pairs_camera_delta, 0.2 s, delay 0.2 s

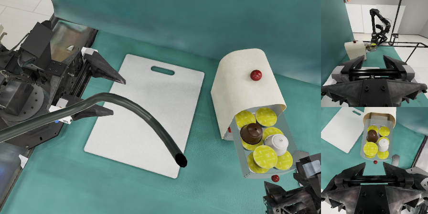R 255 155 554, -14 -19 97, 97 -24 9, 62. L -90 -23 518, 96 28 -3, -27 85 -46, 66. Camera 737, 0 -45 -89

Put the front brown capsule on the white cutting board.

R: position x=-15 y=-33 z=-34 rotation rx=-17.2 ry=+2.5 rz=-3.4 grip=+4 | L: position x=+0 y=+0 z=+0
